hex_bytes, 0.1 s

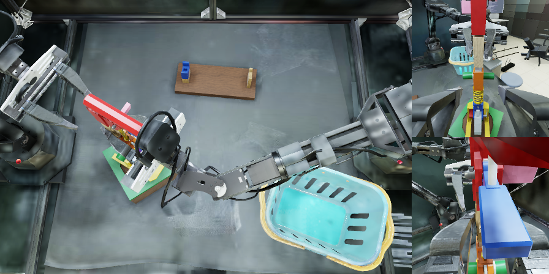R -174 534 204, -86 0 51, 51 -1 86, 19. L -239 562 239, 83 26 -50, -52 0 -86, 52. Camera 862, -2 95 32, 100 2 0

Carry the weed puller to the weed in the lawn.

7E3801802800800800FFF800800800800800800276
